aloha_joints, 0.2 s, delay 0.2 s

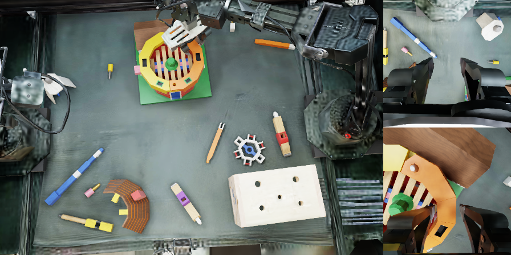R joints -29 28 -14 -1 79 28, 228 -57 102, 0 -7 -100, 55 -83 6, 39. L joints 0 -40 26 1 103 -2, 5 331 277, 1 -3 -100, 100 1 1, 38. Camera -191 -26 901, 23 -2 -97, -5 -100 0
[-0.007, -0.703, 0.448, 0.010, 1.790, -0.028, 0.60, -0.513, 0.487, -0.251, -0.025, 1.375, 0.496, 0.61]

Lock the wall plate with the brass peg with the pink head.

[-0.007, -0.703, 0.448, 0.010, 1.790, -0.028, 0.62, -0.513, 0.478, -0.249, -0.023, 1.368, 0.499, 0.62]
